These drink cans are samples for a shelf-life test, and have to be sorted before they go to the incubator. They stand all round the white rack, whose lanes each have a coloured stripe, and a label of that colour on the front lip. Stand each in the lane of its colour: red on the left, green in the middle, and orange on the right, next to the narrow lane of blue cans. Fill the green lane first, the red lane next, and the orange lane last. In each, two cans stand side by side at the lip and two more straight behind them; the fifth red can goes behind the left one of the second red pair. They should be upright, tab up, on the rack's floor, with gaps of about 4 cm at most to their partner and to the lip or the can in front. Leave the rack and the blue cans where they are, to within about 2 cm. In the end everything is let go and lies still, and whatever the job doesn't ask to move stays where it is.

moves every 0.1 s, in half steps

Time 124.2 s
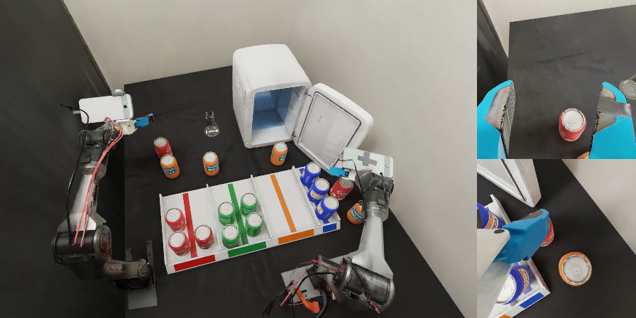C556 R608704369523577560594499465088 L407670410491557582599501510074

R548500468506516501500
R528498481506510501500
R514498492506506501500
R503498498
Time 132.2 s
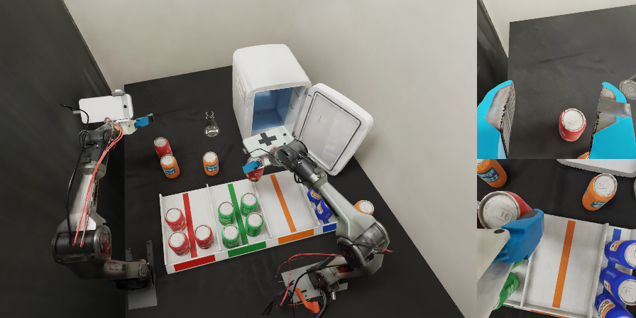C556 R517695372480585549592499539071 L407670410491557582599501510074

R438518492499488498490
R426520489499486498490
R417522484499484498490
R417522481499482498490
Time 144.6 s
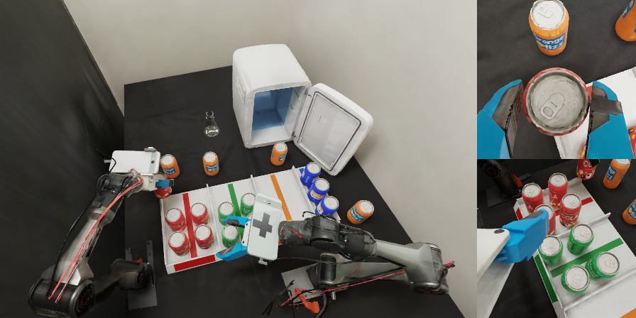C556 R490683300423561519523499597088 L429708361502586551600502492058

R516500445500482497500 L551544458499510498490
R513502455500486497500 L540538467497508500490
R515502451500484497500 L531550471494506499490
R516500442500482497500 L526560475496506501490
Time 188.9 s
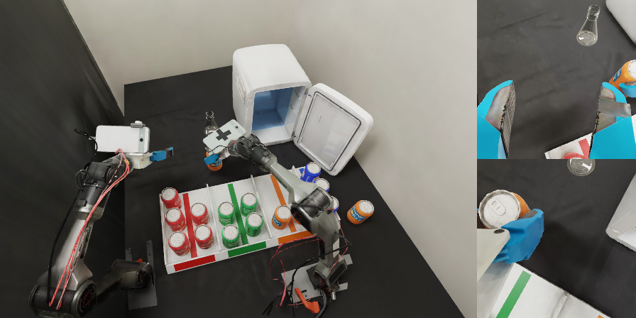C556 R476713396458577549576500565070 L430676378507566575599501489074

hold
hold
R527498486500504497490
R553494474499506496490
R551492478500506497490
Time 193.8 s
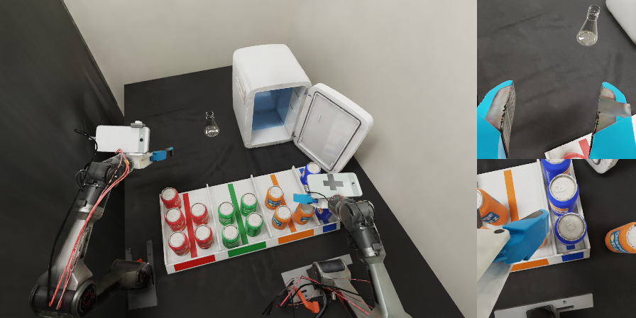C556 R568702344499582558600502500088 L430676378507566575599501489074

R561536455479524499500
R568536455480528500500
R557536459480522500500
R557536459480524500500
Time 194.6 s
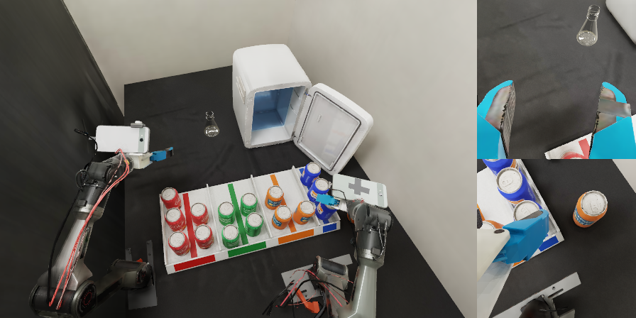C556 R589701340517582555595501469088 L430676378507566575599501489074

R543540461484522505500
R547538466488522504500
R555538470491526505500
R550538474491524505500
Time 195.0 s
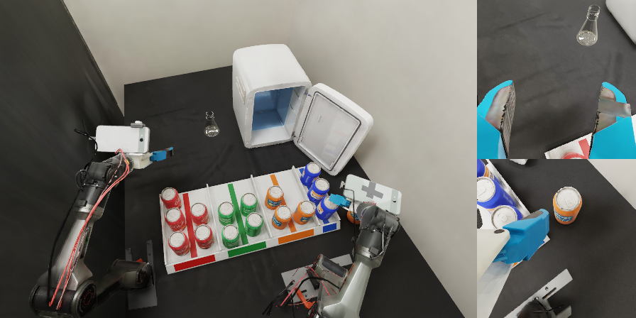C556 R601700338527580553589500455088 L430676378507566575599501489074

R552542472492524506500
R549546472492522506500
R546550472492520506500
R524548476491512507500
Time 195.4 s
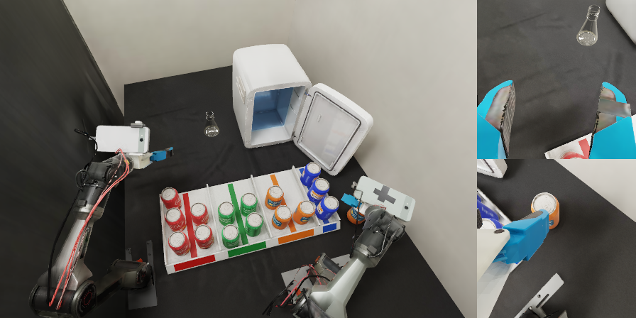C556 R611700336537577552582499443088 L430676378507566575599501489074

R516552478490510510500
R512554480490508510500
R511558479490508510500
R508558481490508510500
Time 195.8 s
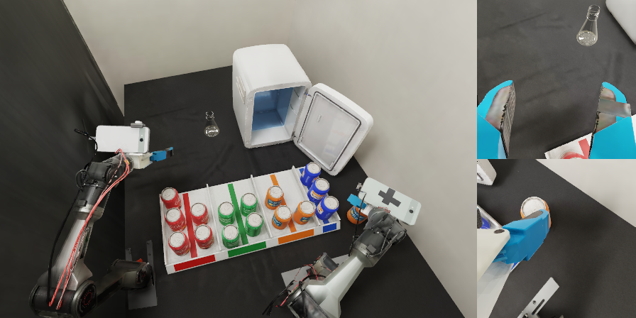C556 R616700335541575552579499439088 L430676378507566575599501489074

R504558482490506513500
R501556482490506513500
R500556480490504513500
R497558482490504513500
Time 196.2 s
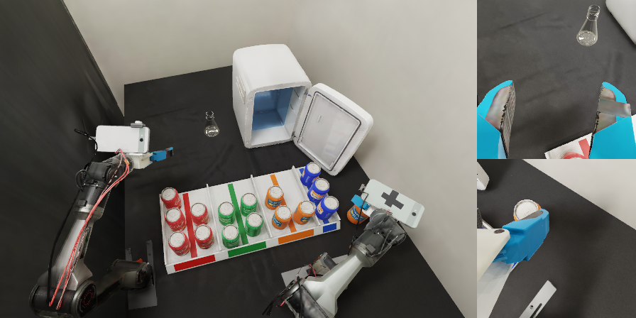C556 R620701335545574551576498435088 L430676378507566575599501489074

R495558484488504514500
R489556486488502514500
R486556485488500514500
R484558482487500515500
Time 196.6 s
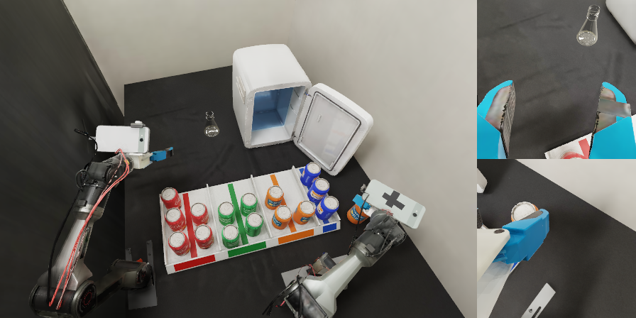C556 R621701335546573551575499434088 L430676378507566575599501489074

R482558483487500515500
R482556483487500515500
R481556485487500515500
R483548485488498514500
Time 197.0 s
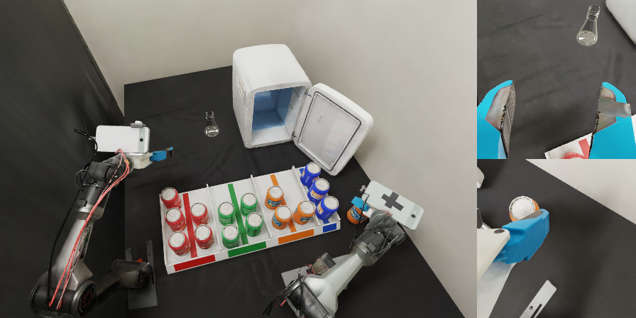C556 R620705334543576549575500434088 L430676378507566575599501489074

R486532488492498509500
R491518492494498505500
R495506496
hold
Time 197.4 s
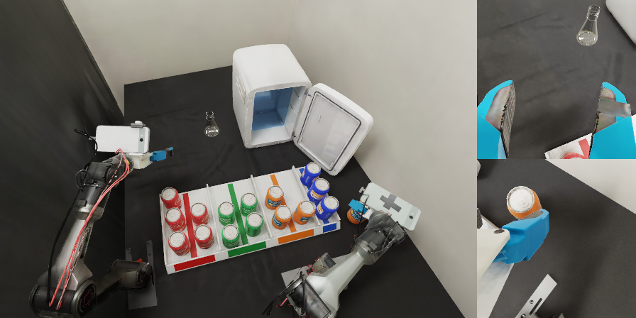C556 R619708333541578547576500435088 L430676378507566575599501489074

hold
hold
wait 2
R509516511
R514536522
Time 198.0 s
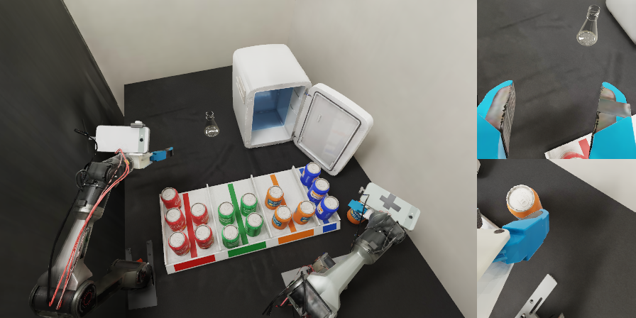C556 R619709333540579547576500435088 L430676378507566575599501489074

R522548528
R529550531
R532544531
R533542533
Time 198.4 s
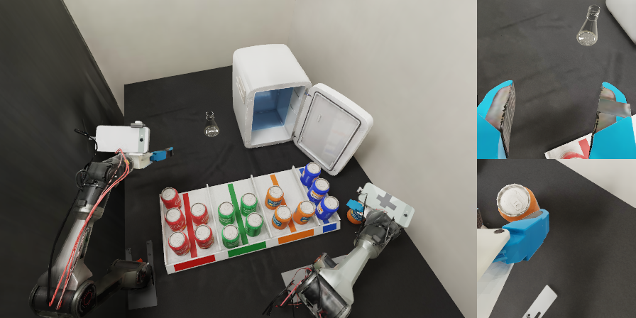C556 R622718338539580546576500435088 L430676378507566575599501489074

R529536531
R525532526
R519524521504502499500
R515518516
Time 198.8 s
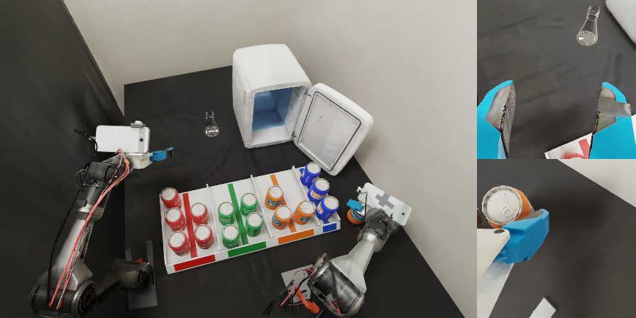C556 R626725341539580545576500434088 L430676378507566575599501489074

R511512514
R510506513
R507504509502500499460
R503502508502500499460
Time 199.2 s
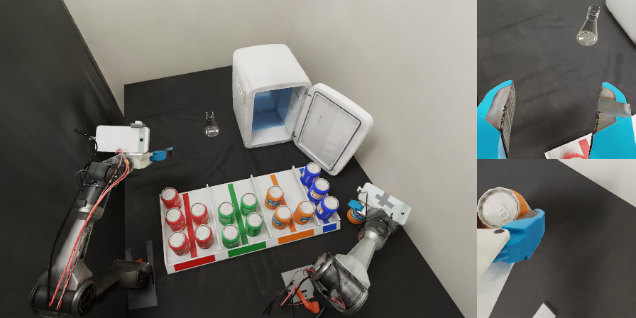C556 R627727342539580545575500434073 L430676378507566575599501489074

R502498506502500499467
R504498505502500499470
R514458515507500492470
R524418524512498486470
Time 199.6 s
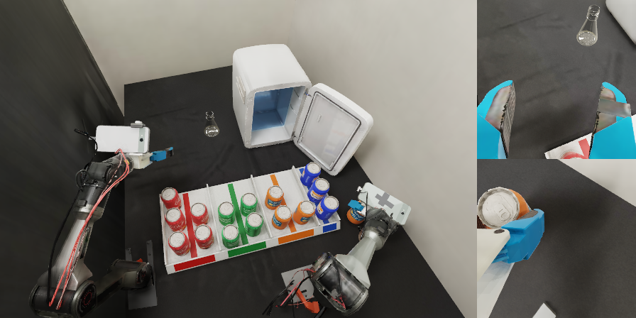C556 R626726342538581545576501435071 L430676378507566575599501489074

R514380537512492486490
R508346549517486482490
R489334561517480482490
R471340563513476485490
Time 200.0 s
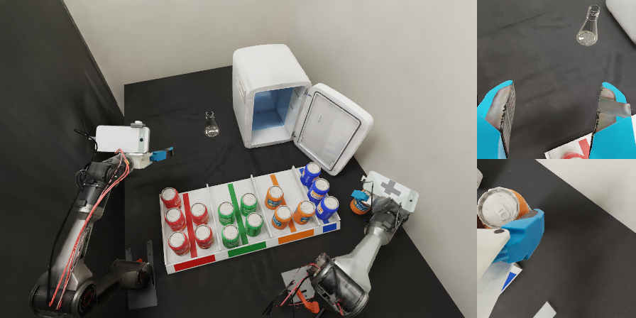C556 R624710348536579550582499442071 L430676378507566575599501489074

R449358562510472490490
R439374558509472493490
R449406545509478495490
R465430533508486497490
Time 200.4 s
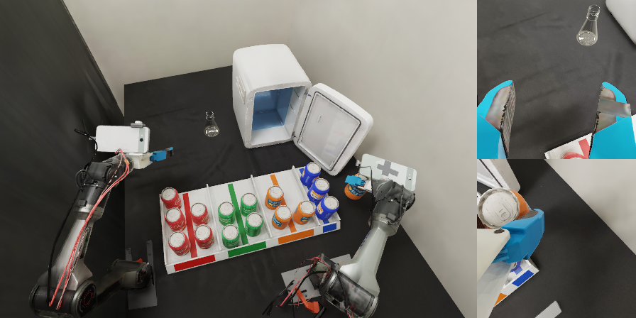C556 R614696355528579555590499456071 L430676378507566575599501489074

R479446522508492497490
R488450520509494495490
R493450521511494494490
R496450521512496493490
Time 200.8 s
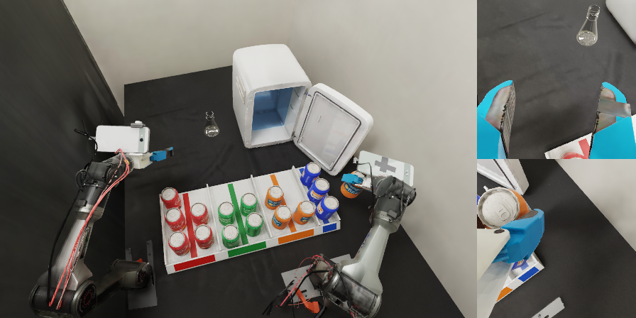C556 R610694356524580555591500460071 L430676378507566575599501489074

R494450522512496493490
R493450523512496493490
R496452521512496493490
R503454518512498493490
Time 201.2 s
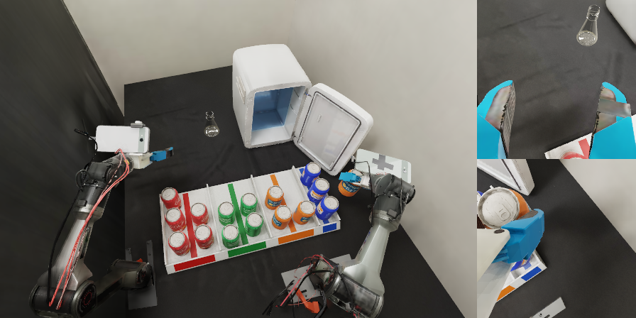C556 R608692357523580555593499463071 L430676378507566575599501489074

R508458517512500493490
R509458518512500493490
R509458518512500493490
R509458518512502493490
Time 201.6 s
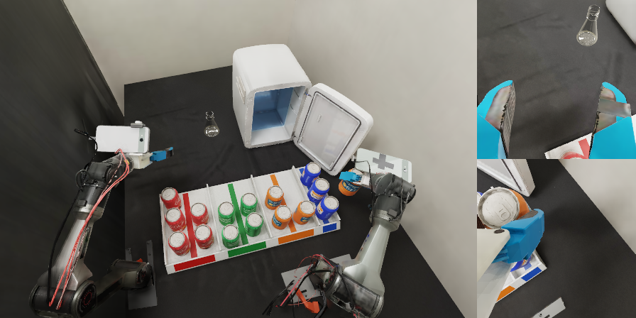C556 R608691357523579556593499463071 L430676378507566575599501489074

R508466514511502494490
R506476511509502495490
R505484506508500497490
R502486503
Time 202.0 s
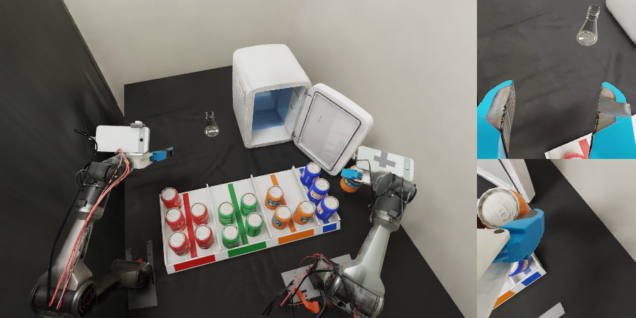C556 R609688359525577559593499463071 L430676378507566575599501489074

R501492502
hold
hold
hold
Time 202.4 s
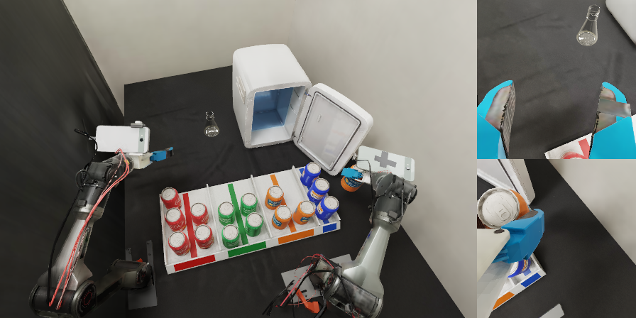C556 R609687359525576560593499463071 L430676378507566575599501489074

hold
hold
hold
R474498500497494500490
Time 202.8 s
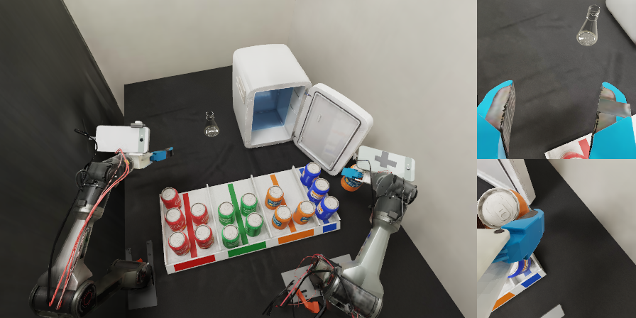C556 R609687359525576560593499463071 L430676378507566575599501489074

R449494499496486501490
R424492500495480504490
R415490498495476504490
R412492497495476504490
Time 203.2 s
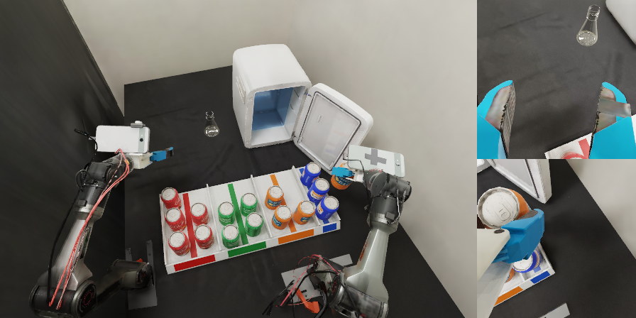C556 R597686360517577562597500474071 L430676378507566575599501489074

R410494499495476504490
R410498499496476505490
R413502499496476505490
R414510501498476504490
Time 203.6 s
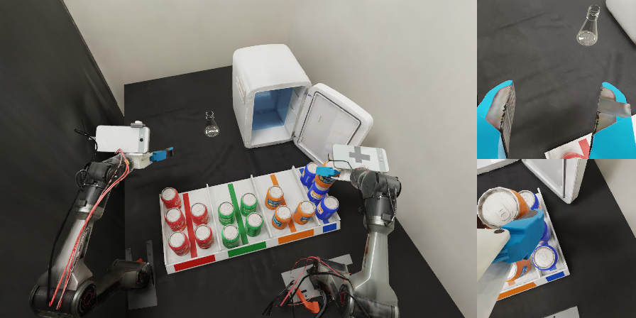C556 R582685361505577563599503488071 L431676378507566575599501489074

R414516503498474504490
R417530504500474503490
R421542506500476503490
R445534504500484503490
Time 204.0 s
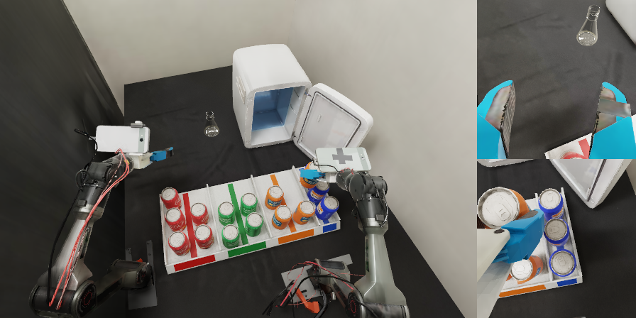C556 R569689362495577563600504503071 L431676378507566575599501489074

R457546503500486503490
R461558505500486500490
R464576503499484498490
R469586499498484497490
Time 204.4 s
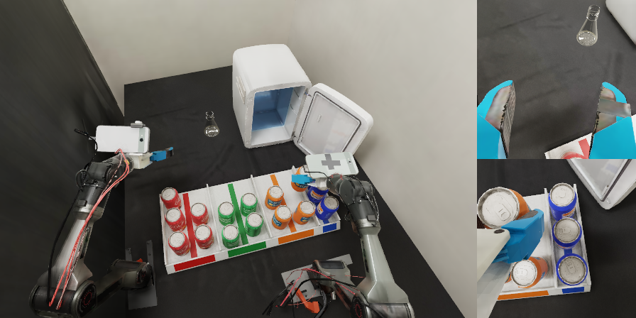C556 R563699362490577563599505510071 L431676378507566575599501489074

R480588498499486496490
R489588496499488493490
R493558498499492496490
R493556498499494496490
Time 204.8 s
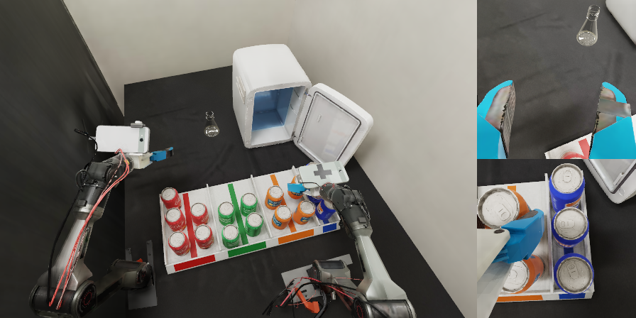C556 R562712361489578561599502515071 L431676378507566575599501489074

R493564498498494497490
R496568498
R496566495494496499490
R494556489492498499490
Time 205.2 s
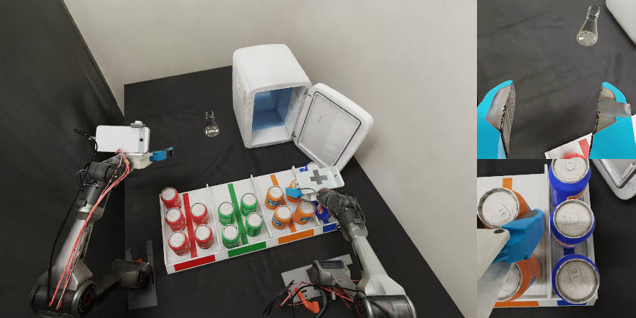C556 R562720361488578561599501517071 L431676378507566575599501489074

R495548486492498499490
R496544478489498499514
R498542471486496498509
R497532464485496497506
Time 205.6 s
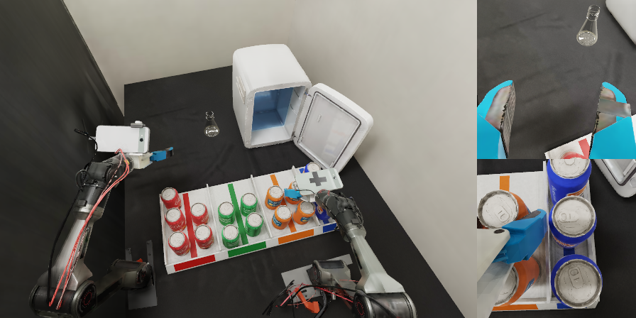C556 R562722362489578562599501517080 L431676378507566575599501489074

R497532447480494498500
R501516439482496496500
R504498436484494495500
R523466444484502495500
